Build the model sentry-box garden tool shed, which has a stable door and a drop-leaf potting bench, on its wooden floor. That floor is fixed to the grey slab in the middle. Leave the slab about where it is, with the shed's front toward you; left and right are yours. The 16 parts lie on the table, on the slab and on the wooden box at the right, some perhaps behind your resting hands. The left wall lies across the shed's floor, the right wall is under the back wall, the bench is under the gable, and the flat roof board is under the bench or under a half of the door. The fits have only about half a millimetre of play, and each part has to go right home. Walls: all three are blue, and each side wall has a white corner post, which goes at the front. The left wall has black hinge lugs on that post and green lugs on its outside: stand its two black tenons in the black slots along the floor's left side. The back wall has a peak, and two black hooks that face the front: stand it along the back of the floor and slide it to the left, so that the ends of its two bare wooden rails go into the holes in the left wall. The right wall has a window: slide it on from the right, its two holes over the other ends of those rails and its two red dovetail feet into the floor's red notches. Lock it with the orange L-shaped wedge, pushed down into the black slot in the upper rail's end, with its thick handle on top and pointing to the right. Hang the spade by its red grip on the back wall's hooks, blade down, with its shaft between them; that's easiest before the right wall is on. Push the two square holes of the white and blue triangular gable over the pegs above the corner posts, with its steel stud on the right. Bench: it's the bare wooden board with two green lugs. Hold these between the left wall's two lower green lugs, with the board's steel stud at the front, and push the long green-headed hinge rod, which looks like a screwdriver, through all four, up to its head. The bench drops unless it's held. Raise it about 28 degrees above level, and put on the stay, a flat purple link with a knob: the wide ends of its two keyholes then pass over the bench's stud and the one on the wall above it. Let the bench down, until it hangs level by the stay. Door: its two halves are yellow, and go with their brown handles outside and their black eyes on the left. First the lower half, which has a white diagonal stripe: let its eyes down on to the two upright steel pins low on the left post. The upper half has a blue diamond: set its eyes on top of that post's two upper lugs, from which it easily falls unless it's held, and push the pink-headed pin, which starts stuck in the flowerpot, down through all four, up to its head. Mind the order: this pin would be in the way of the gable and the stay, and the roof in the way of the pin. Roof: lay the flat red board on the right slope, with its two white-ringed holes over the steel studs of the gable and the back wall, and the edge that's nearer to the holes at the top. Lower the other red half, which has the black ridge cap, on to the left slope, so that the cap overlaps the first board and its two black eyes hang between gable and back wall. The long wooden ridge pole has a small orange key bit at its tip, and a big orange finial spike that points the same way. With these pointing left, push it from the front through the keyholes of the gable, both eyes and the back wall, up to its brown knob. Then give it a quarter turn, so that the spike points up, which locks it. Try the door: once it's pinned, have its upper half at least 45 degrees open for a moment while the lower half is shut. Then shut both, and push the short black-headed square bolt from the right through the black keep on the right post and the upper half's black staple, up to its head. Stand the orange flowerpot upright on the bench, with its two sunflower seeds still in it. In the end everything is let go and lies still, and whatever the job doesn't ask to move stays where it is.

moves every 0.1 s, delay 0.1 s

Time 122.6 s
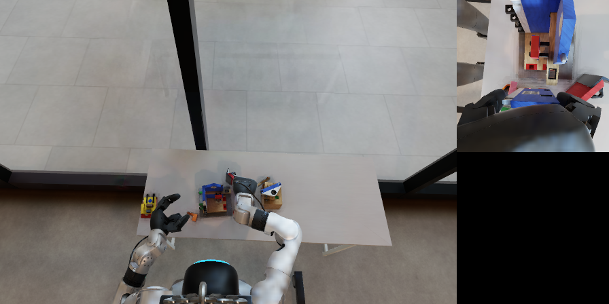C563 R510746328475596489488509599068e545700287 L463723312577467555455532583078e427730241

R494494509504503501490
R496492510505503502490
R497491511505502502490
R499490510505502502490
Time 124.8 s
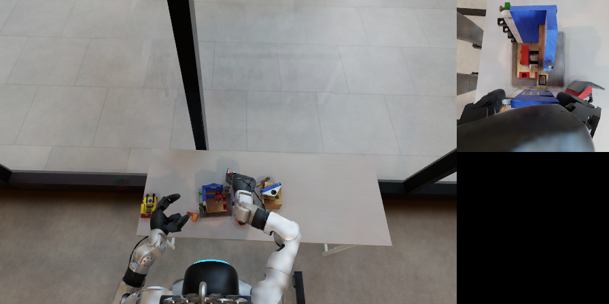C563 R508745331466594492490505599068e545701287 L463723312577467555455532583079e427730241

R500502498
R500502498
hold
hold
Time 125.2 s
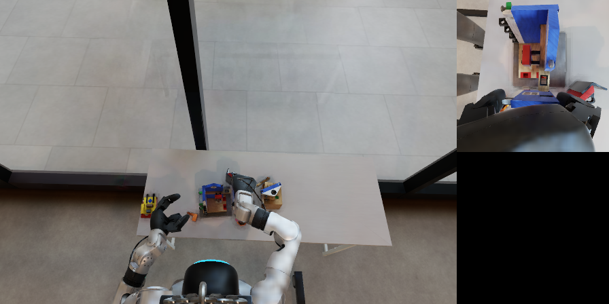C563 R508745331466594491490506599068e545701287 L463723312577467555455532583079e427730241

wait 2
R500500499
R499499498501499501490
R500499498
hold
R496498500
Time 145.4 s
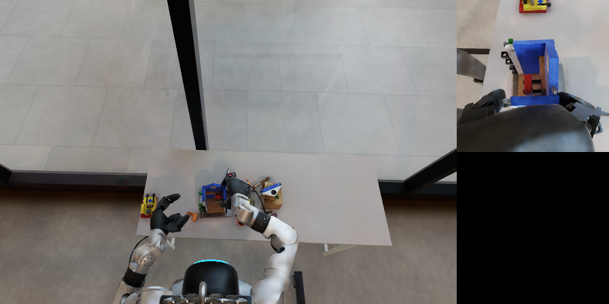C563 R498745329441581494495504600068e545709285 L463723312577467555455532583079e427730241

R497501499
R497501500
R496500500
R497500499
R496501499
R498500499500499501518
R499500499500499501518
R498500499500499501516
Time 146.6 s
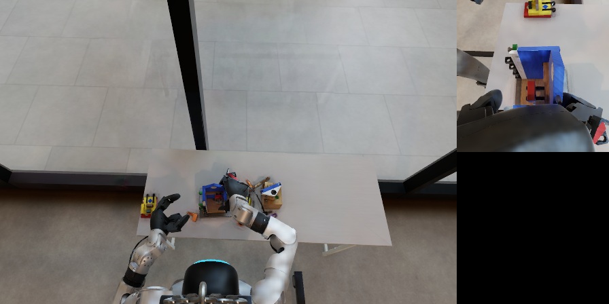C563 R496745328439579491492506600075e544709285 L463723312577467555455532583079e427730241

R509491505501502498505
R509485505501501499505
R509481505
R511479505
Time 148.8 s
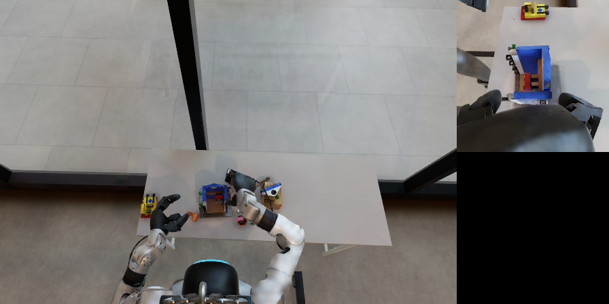C563 R503737330437578493495505600077e549704284 L463724312579470553455530584065e426729241

R507495501503504521500 L499521504501510520461
R510490502506506521500 L499521504501510520472
R513488502507507520500 L499521504501510520484
R517485502508507520500 L498521504501509521494
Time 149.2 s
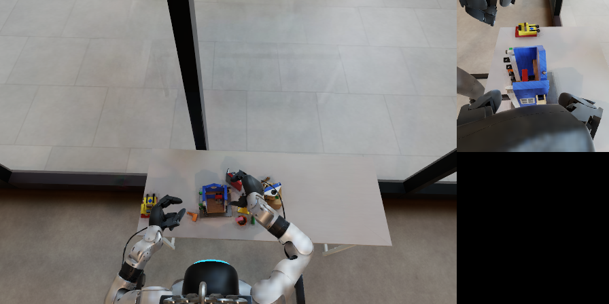C563 R508737331422562502503501600077e556709278 L463730313590488542461519590022e423725244

R519483502509508519500 L498521504501509521500
R523480502510509518500 L497521504500509521500
R525478501511509517500 L497521504500509521500
R529475500513510516500 L497521504501509522500
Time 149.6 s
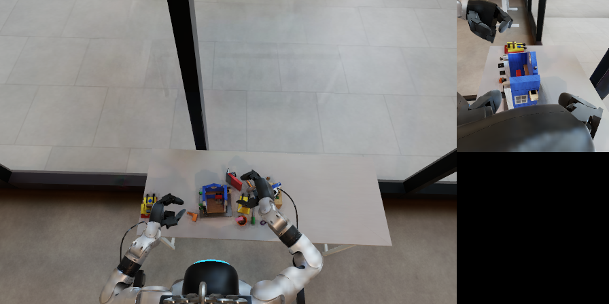C563 R516733331412545517515493599077e562712269 L462737315595510531468509594019e421723248

R530473498514511515500 L497521504501509522500
R519479498510507511500 L496521505501509522500
R507486499506502506500 L496521505501509521500
R499494500502500503500 L495521505501509521500
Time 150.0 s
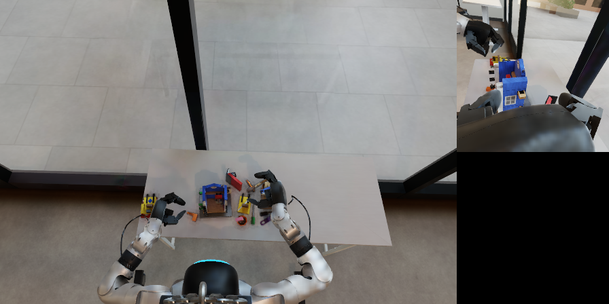C563 R526726331410530531528483595077e567712262 L462743316593532519479501598019e420720252

L495520505501509522500
L495520505501509522500
L495520505501509522500
L495521505501509522500
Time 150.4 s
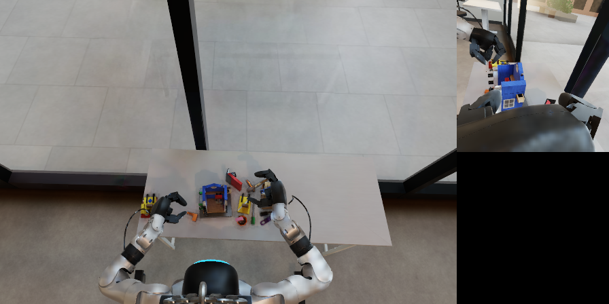C563 R526725331409528532528483594077e567712262 L462750317584553509492497600019e421719257

L495520505501509522500e506501512
L495521505502509522500e507502511
L495521506502509522500
L494521507502509522500
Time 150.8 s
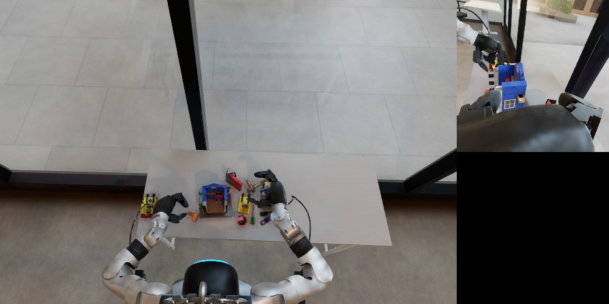C563 R525725331409528532528483595077e567712261 L462757318570572500505495600019e423719261

L496522506502509522500
L496521505502509521500
L496517505502508519500
L495513506502506516500
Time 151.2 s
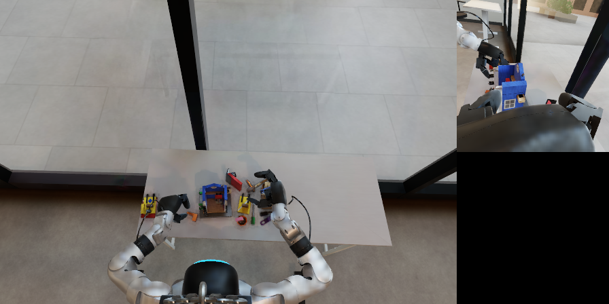C563 R525726331409528532528483595077e567712261 L462764319551586494518496598019e425719265

L496510505502504511500
L497508505502502508500
L498507505502502506500
L499505506502502506500
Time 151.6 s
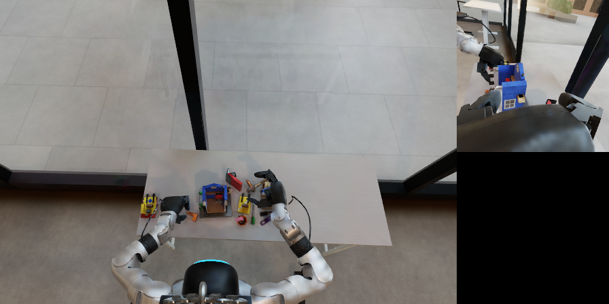C563 R525726331409528532528483595077e567712261 L461768319540591491524499597019e427720267

L498505506502502506500
L499503506502501505500
L498500506502500503500
L498498506503500502500
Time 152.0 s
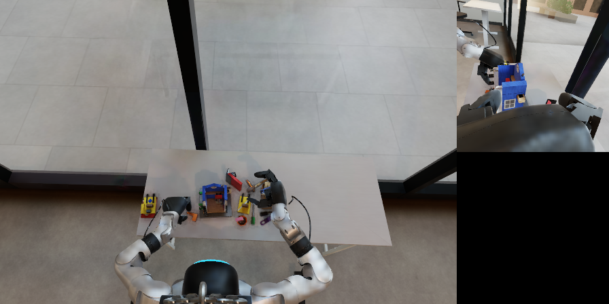C563 R525726331409527532528483595077e567712261 L462771319536593490526500597019e429720268

L497496506503500502500
L497496506503500502500
L498497506
L498497505
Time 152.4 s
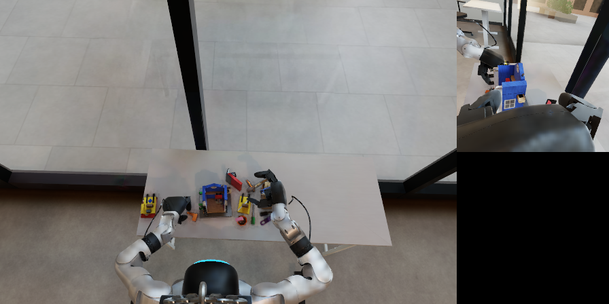C563 R525726331409527532528483595077e567712261 L461771319535593491526499597019e429720269

L498498503
L500499502
hold
hold
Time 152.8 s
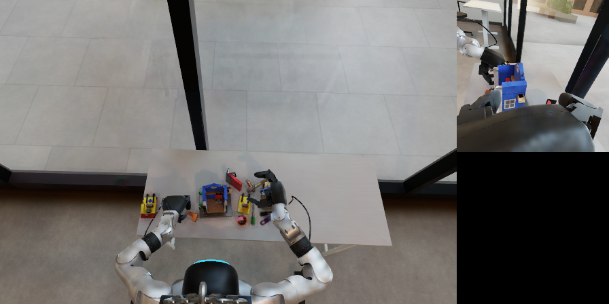C563 R525726331409527532528483595077e567712261 L461770320534594493526498597019e429720269

hold
hold
L502502500
L503505500
L503506499500500499500
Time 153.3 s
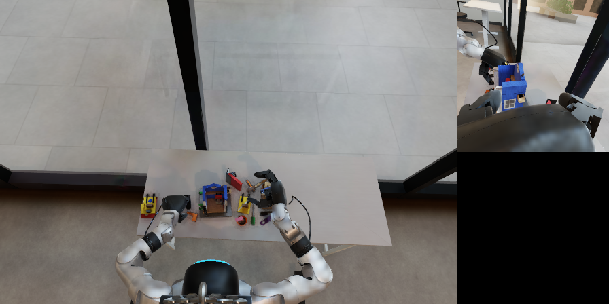C563 R525726331409527532528483595077e567712261 L461771320534594493526498597019e430720269

L503507499
L503508498500501499500
L503508497
L502509497
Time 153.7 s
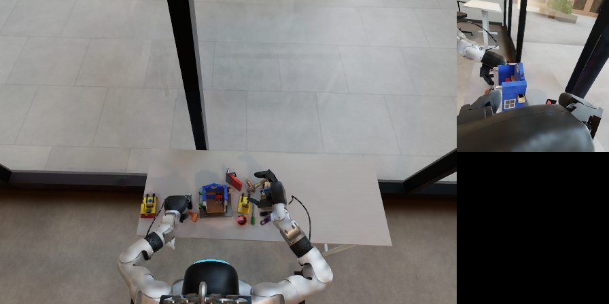C563 R525726331409527532528483595077e567712261 L463772321535594494526497597019e431722269

L503510497
L502509497
L500508497
L500507497
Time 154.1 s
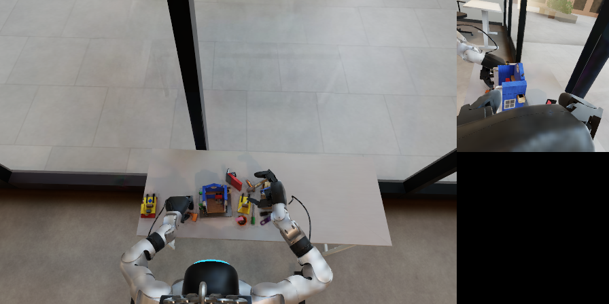C563 R525726331409527532528483595077e567712261 L463774321535594494526496596019e432723269

L501506496
L500505496
L500500500500500500500
hold
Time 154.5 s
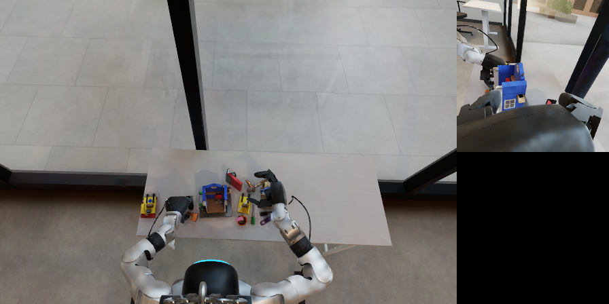C563 R525726331409527532528483595077e567712261 L463775321535594494526496596019e432723269

L500500499
hold
hold
L501500499500500500483
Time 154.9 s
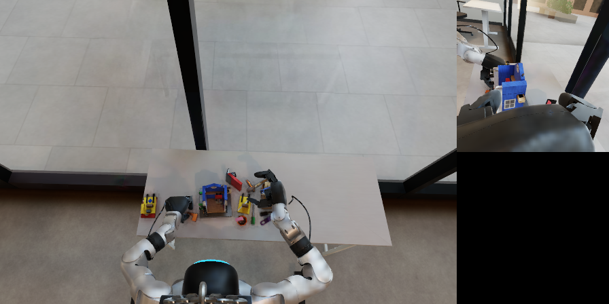C563 R525726331409527532528483595077e567712261 L463775321535594494526496597019e432723269

L501501499500500500483
L501501499500500500490
L500502499
L500502499
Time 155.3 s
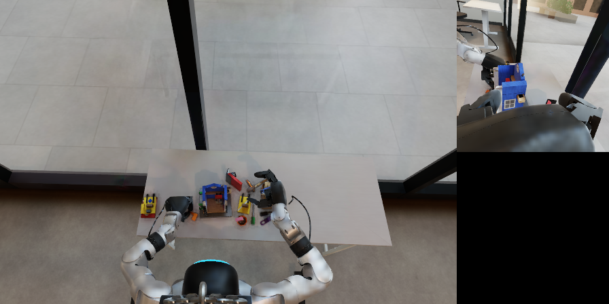C563 R525726331409527532528483595077e567712261 L463775321535594495526496597006e432723269

L500503499
L500503498
L500503498
L499502498
